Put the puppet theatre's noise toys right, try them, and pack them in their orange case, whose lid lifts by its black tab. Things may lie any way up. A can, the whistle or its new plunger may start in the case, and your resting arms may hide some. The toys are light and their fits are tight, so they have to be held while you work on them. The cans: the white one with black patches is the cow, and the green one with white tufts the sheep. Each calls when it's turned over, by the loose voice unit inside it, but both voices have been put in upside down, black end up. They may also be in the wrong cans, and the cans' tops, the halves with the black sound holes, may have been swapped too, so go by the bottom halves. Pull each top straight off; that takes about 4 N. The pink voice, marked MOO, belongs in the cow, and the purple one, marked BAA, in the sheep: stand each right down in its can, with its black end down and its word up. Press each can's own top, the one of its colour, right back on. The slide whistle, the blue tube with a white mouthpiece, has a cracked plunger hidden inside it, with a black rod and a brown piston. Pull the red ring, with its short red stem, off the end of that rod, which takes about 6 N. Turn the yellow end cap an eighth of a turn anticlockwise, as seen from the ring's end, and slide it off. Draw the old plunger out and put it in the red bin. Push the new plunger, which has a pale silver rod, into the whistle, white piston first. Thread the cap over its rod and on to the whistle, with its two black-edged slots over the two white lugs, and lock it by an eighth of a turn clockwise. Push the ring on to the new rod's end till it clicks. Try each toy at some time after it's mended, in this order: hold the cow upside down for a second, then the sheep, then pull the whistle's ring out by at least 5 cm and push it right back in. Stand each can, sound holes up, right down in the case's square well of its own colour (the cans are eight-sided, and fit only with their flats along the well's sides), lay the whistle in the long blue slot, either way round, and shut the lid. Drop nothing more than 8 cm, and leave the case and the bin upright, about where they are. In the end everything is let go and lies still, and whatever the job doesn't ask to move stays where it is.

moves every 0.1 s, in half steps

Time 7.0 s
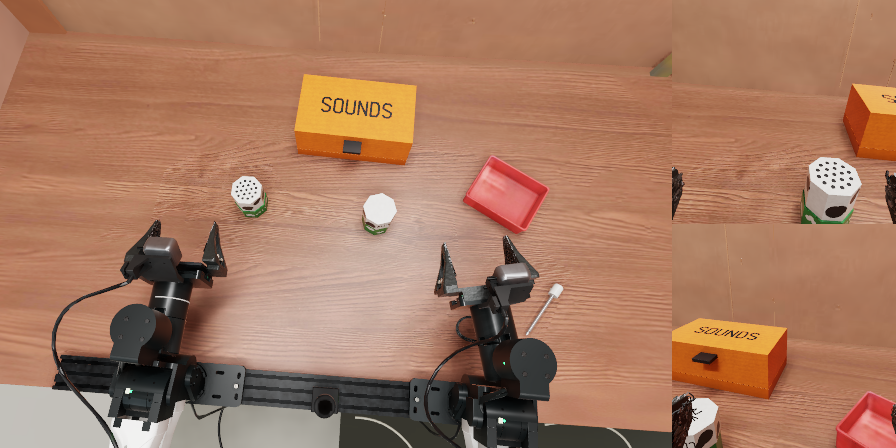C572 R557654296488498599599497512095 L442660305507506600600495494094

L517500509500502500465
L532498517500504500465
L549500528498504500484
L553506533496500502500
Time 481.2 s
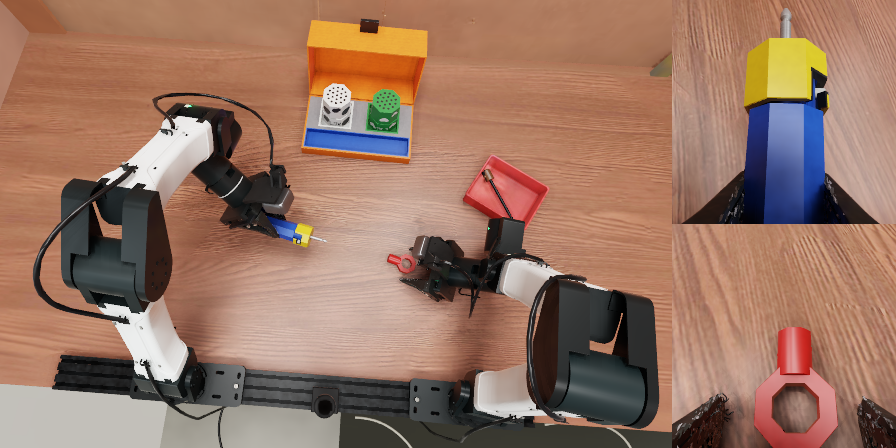C572 R538702297423559526532501595064 L477683309560569459469473409032

R499500506
R499500506
R501500506
R501500506
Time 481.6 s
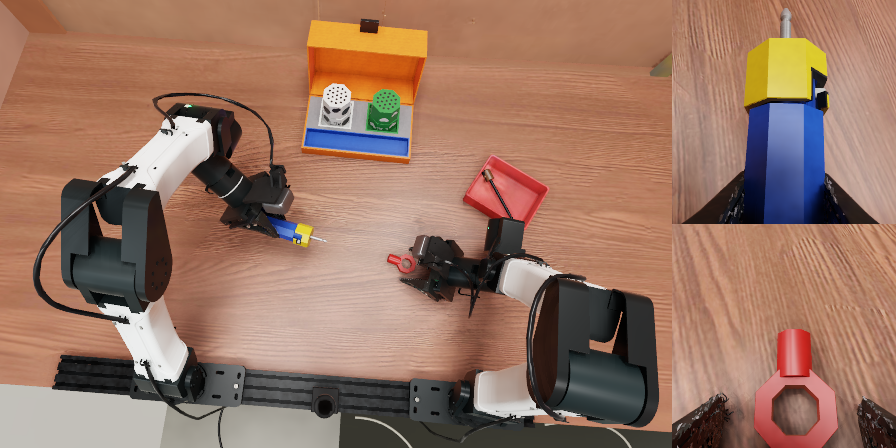C572 R538701297423559526532501595064 L477683309560569459469473409032

R501500506
R500500504
R501500506
R501500506
R500500504
R501500506
R500500504
R501500506
R501500506502498498493
R500500504502498498493
R501500506502500498486
R501500506500500498486
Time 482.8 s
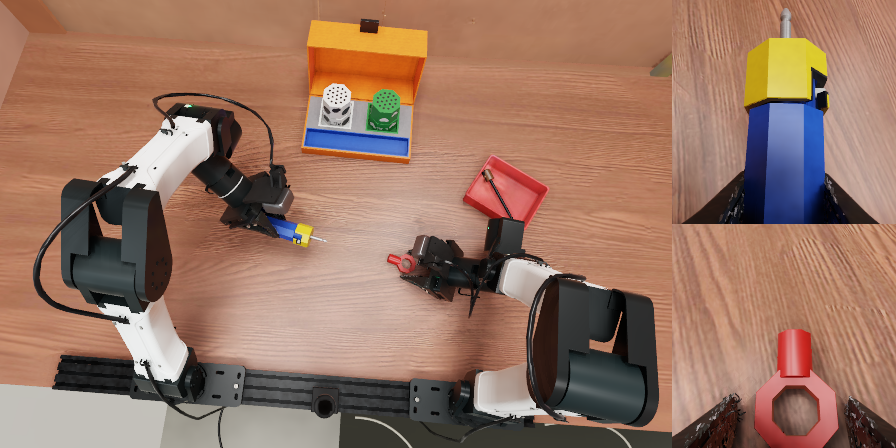C572 R538701297423559526532501595049 L477683309560569459469473409032

R501500506500500498486
R501500506502498498486
R501500506502498498486
R501500506502500498486
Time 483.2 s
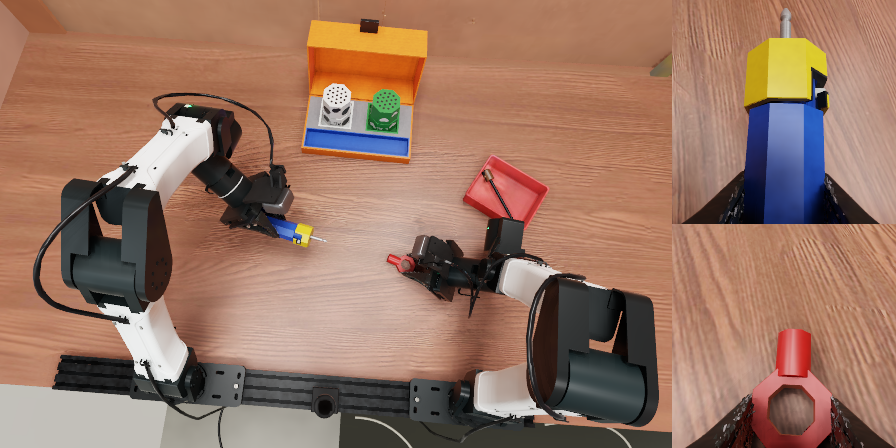C572 R538701297423558525532502595036 L477683309560569459469473409032

R501500506502500498486
R501500506502500498493
R501500506502498498493
R501464512504498498493
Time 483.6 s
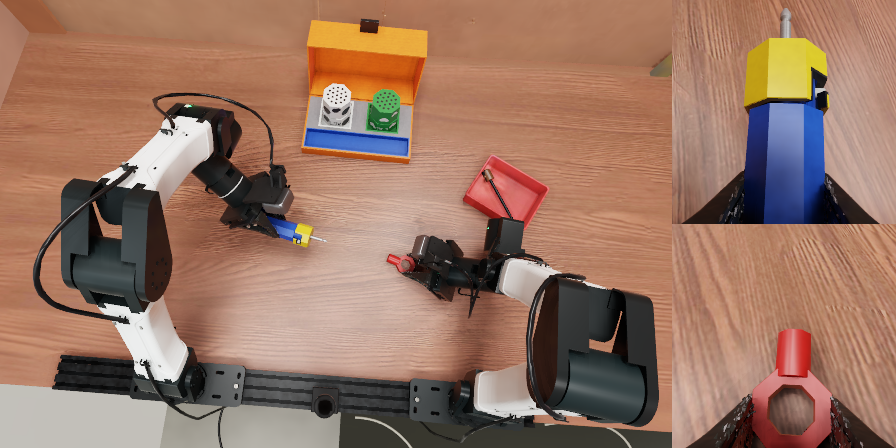C572 R538701296423559525532503595035 L477683309560569459469473409032

R502430518508498495490
R478404522501498492490
R454396522493498489490
R426406509475502490490
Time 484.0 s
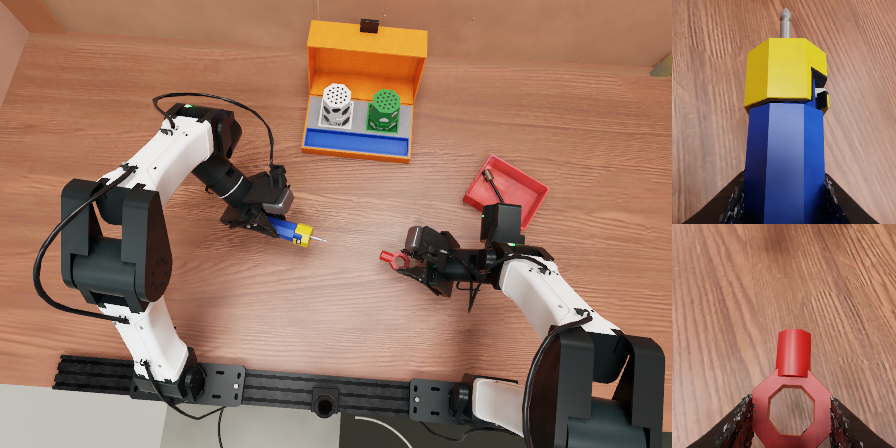C572 R533690296422560519529506596035 L477683309560569459469473409032

R416412503465506491490
R420444509465510493490
R429472516472512496490
R446492525480512496490
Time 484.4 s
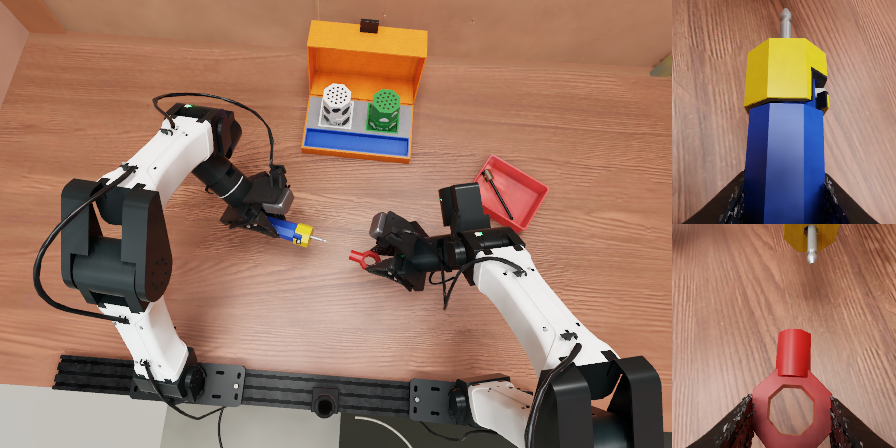C572 R517681294423564505526524593035 L477683309560569459469473409032

R455498532488510495490
R475494532497510494490
R488490525502508496490
R498490522504506496490
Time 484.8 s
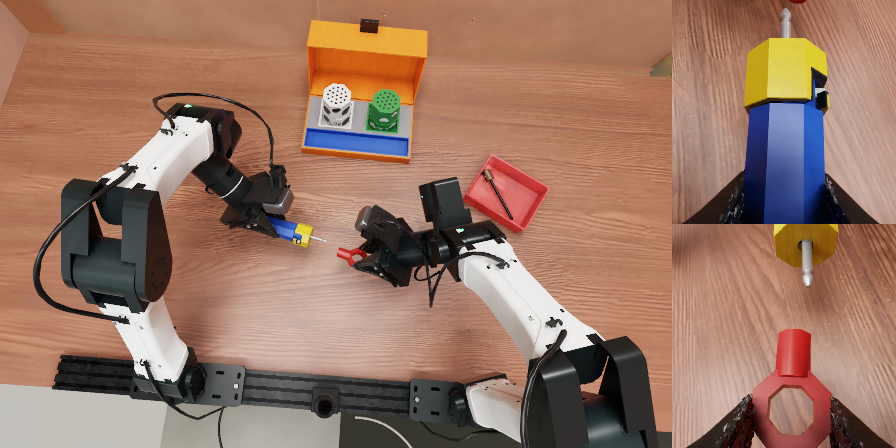C572 R512682295424565503530530591035 L477683309560569459469473409032

R498488522506504497490
R498488522508502497490
R498488522508500497490
R498488522510500497490
